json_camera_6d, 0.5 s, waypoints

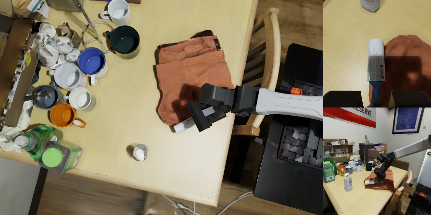R 157 25 1072, -46 34 82, -43 -90 13, 8. Camera 1150, 0 -11 -99
{"arm": {"position": [0.157, 0.025, 1.072], "rotation": [-0.777, 0.289, -0.560, -0.426, -0.896, 0.128], "gripper": 0.008}}

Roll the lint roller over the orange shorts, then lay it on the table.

{"arm": {"position": [0.137, 0.109, 1.079], "rotation": [-0.678, 0.305, -0.668, -0.478, -0.874, 0.086], "gripper": 0.000}}
